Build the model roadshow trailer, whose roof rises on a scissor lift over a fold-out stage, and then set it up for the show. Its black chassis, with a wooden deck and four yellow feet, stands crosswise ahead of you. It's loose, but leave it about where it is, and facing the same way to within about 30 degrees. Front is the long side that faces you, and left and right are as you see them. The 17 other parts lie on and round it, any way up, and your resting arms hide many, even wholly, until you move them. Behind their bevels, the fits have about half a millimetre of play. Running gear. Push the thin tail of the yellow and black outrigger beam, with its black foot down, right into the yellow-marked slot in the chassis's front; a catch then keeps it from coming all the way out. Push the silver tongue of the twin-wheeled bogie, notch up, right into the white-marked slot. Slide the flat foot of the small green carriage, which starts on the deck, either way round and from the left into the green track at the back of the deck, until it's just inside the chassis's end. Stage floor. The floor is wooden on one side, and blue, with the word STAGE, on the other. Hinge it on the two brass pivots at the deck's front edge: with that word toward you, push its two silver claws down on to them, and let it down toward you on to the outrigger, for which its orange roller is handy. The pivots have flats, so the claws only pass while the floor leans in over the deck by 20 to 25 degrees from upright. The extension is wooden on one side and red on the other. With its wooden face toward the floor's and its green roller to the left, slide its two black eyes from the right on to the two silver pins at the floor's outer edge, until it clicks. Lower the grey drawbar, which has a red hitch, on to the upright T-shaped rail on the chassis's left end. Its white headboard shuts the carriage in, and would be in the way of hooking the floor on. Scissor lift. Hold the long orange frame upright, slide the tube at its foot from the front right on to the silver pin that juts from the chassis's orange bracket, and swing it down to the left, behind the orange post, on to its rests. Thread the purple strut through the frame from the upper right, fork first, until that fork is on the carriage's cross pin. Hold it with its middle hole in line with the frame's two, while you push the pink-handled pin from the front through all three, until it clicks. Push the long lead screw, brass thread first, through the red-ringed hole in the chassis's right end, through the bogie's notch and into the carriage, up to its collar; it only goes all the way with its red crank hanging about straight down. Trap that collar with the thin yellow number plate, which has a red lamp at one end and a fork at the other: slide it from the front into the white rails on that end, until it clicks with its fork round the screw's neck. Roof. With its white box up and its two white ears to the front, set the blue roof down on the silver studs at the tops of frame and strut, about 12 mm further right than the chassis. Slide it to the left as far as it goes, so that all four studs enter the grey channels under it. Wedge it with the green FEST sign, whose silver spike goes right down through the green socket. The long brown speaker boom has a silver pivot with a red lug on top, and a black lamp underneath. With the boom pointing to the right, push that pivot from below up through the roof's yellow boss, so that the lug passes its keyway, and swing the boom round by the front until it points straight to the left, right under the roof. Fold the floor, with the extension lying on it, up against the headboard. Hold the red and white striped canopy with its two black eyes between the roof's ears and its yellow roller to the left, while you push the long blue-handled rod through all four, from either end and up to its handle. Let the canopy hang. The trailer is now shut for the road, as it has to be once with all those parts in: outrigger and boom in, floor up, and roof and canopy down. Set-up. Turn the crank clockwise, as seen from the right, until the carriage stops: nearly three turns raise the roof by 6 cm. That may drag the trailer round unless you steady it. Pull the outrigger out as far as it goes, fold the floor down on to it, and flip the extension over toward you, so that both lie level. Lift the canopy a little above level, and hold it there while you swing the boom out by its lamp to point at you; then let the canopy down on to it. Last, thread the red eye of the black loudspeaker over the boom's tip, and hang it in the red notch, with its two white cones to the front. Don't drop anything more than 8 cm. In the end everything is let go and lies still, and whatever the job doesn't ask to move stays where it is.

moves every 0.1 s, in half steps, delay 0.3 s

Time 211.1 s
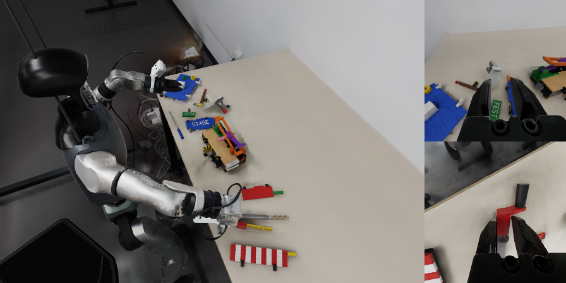C550 R511697336498592540503460592016e481627316 L474657448592533520521501402024e395660429

R496478509
R497496507
R500496509
R501496507
R501496507
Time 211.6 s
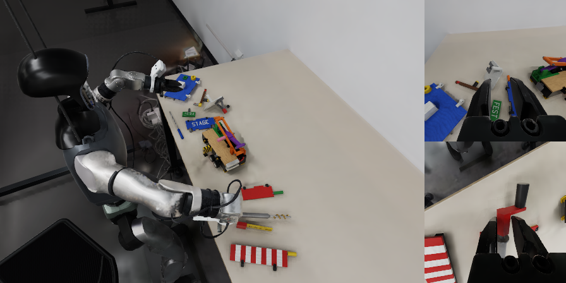C550 R511690334498592539504461592016e480624314 L474657448592533520521501402024e395660429

R501496507
R502496505
R501498503
hold
hold
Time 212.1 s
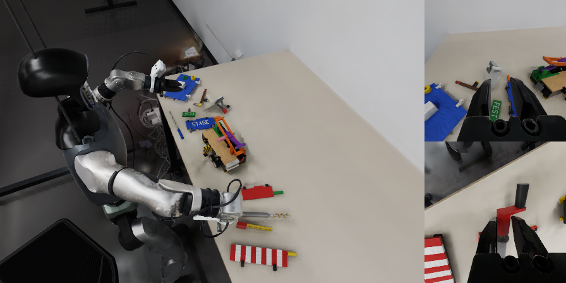C550 R511690335497592539503461592016e480623314 L474657448592533520521501402024e395660429

hold
R512480518509502493490 L522504479496510500540
R524462534518506488490 L542506457492520499540
R529450548524508484490 L558512442488526502540
R530450552526510485490 L559516434488528503526
R530448552528510486490 L558516431489528504514
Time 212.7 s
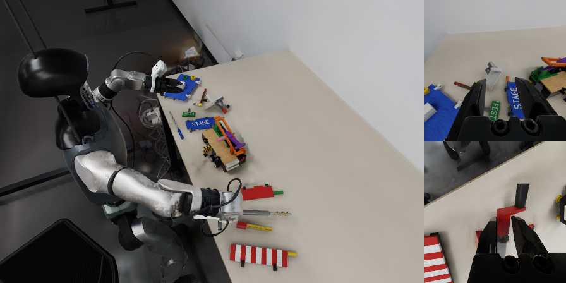C550 R513687337501590543503457590016e480622314 L477657446593533515516500401057e397660430

R531448555528508486490 L557520429489530506500
R521464537519506491490 L536514452491520505500
R521462537520506489490 L533512449493520506500
R524454541523508488490 L537508440495524507500
R530442552528510486490 L547508427497530507500
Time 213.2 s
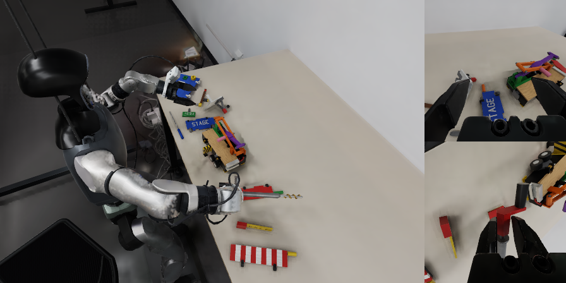C550 R520676348513580559503440580016e478619312 L489659432594535493496492400082e409659432

R527434553532510488490 L544512423498530510500
R528428551533510488490 L541516420499530513500
R525428548532510488490 L536512422500530511500
R521426546531510489490 L531512424503530512500
R520422546533510490490 L528512425505530513500
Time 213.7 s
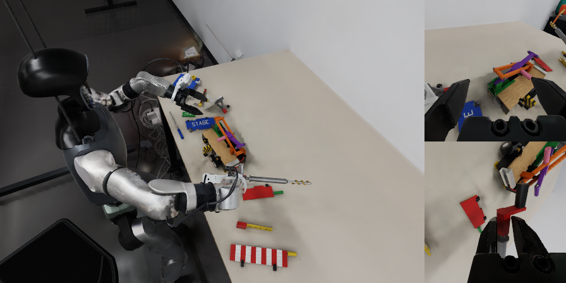C550 R525666356524567570503428569016e477617311 L498659419589539476478490403082e418657432

R518424543534508491490 L525510428508528512500
R517418542536508492490 L521512431509528515500
R515414541536508492490 L519512430512528514500
R513414540535508494490 L517512435512524514500
R510416537535508495490 L512514438513524514500
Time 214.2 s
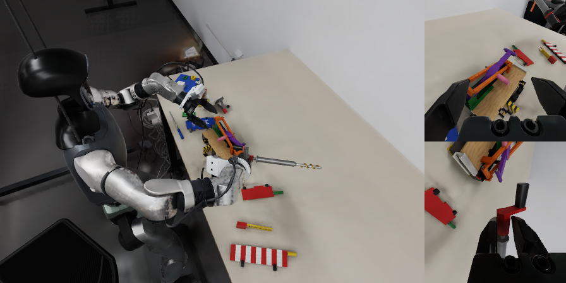C550 R529652364533550580502415552016e476616310 L504661404578548460459491409082e429653430

R510412533537508496490 L511512439518524514500
R509418530535506495490 L510510448517522512500
R507414529538506497490 L508510451520520513500
R505408528540506498490 L507510453525520513500
R501416527538504499490 L507508459521518511500
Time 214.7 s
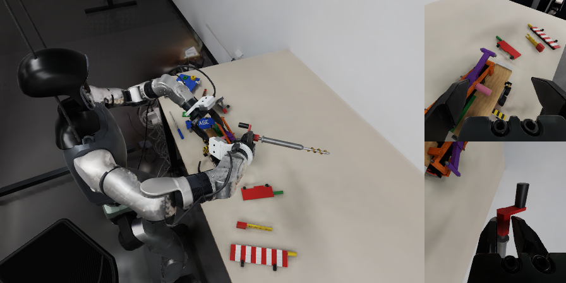C550 R532635371541527587501404529016e476614309 L507664391564561453443496418082e440646426

R501414522539504501490 L505510467526516511500
R502408520542506503490 L506508470531516509500
R500424515534504502490 L507502475526512505500
R501422513538504503490 L508504486530510506500
R502414512544504504490 L511500490535510504500
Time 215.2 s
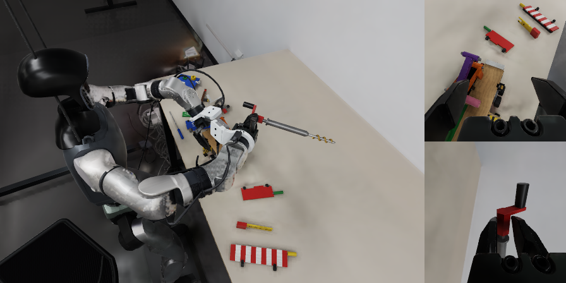C550 R533620376545506589504400504016e476613310 L508665383552574458433505426082e448638420

R502404510551504507490 L518492495545508502500
R500406509552504510490 L519492502546506498500
R503414503552504511490 L521484511547502497500
R505420498551504513490 L523480517546502494500
R508428492550502515490 L516484513533500495500
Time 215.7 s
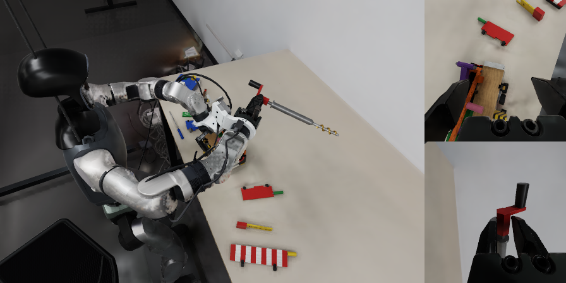C550 R535606377550485585508403478016e476613310 L510665381548584474428521434082e453630413

R509436489549502517490 L510490511517500496500
R513448484549504519490 L507494505505500498500
R518456479548504521490 L506490501
R521466476545504522490 L507488499
R522470475544504524490 L505488498
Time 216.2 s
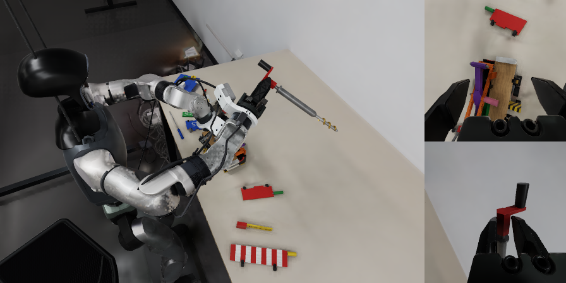C550 R538593375557464574517417446016e476613311 L512663383549587490427534440082e455625408

R526478470542506523490 L504492500
R523484471539506521490 L503496499
R518490477531504518490
R513492480525502513490
R510494487519500511490
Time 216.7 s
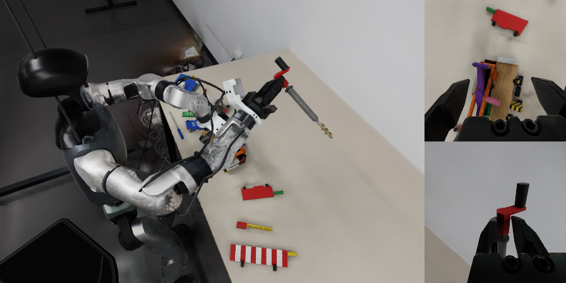C550 R544590370567455559527440424016e477614312 L513662383550586490428535440082e455624407

R509496489517500507490
R507494488517502507490
R508496486517502507490
R507494488517502507490
R503494493511500505490
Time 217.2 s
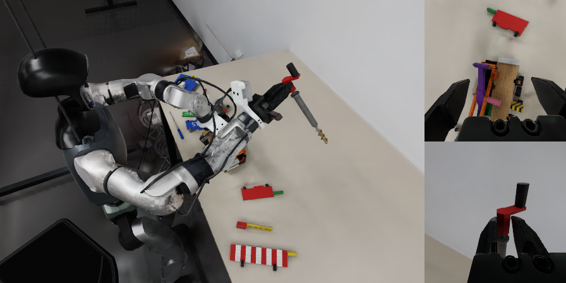C550 R547590366573455551530453417016e478616313 L513662383550586491428536441082e455624407

R499492497506500501490
R496492498
R496492498
R496492500
R496492500
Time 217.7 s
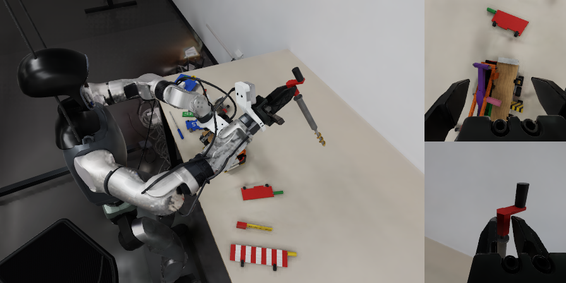C550 R548591365576455548530459414016e478616313 L513662383550586491428536441082e455624407

R496492500
R497496501
hold
hold
hold
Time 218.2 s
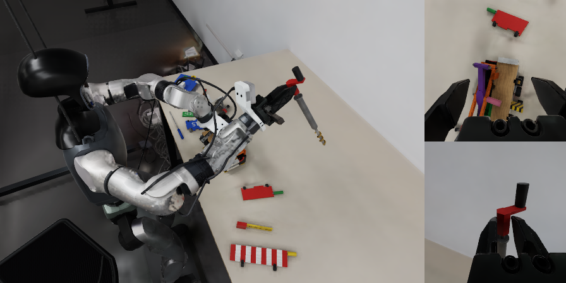C550 R548590364575454547530460413016e478616313 L513662383550586491428536441082e455624407

R513510486512502512490
R527522473525504522490
R536534461534508532490
R537538459536508533490
R536542457535510535490
R537550459533508534490
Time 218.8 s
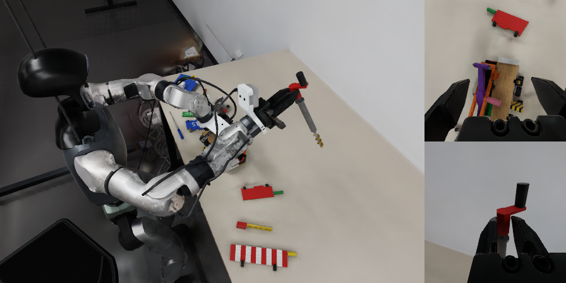C550 R551593361580457541531472409016e478618313 L513662383550586491428536441082e455624407

R535556460533508534490
R533560460533508534490
R528564460532508536490
R526568461532508536490
R517546477522506525490
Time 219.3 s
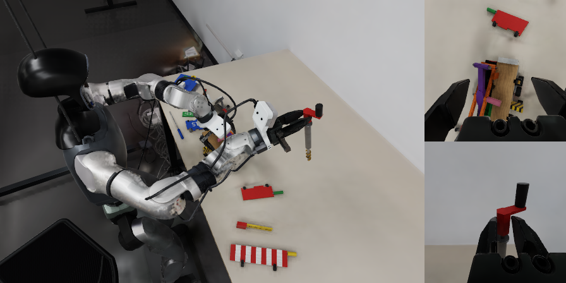C550 R560606351593473524527506404016e479622312 L513662383550586491428536441082e455624407

R513548480520504524490
R515556476523504527490
R511550479519504521490
R509552480521504522490e499532497
R507560479522504525490e499538497
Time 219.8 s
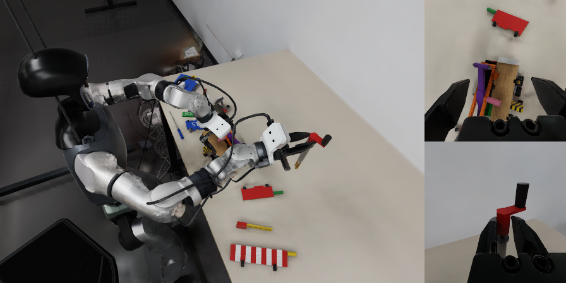C550 R564619344598490515517528406016e479626312 L513662383550586491428536441082e455624407

R505544483517502521490
R505536483518504519490
R503554484523502523490
R501556487519502521490
R498558488521502522490e496530500
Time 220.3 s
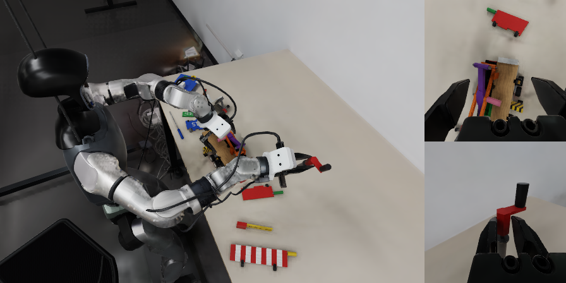C550 R565632339599505510507544410016e478633312 L513662383550586491428536441082e455624407

R496564489524500526490e495536502
R496550489519500521490
R494542489520502520490
R492556492524502521490
R490554498522500520490
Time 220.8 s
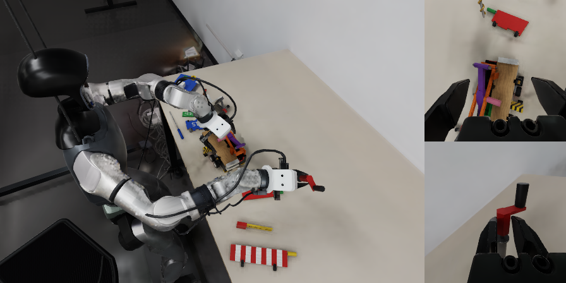C550 R565646335597521509495557418016e477637311 L513662383550586491428536441082e455624407

R487556499524500521490
R485560500527498523490e491534505
R488548502523498518490
R487544499523500517490
R484550497527500518490
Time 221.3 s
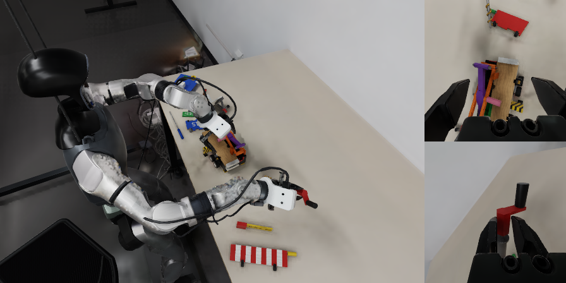C550 R562659333593536511482569430016e476642311 L513662383550586491428536441082e455624407

R474568504535500524490
R472564510540498524490
R475546507542500518490
R476542511543500516490
R477536512542502514490
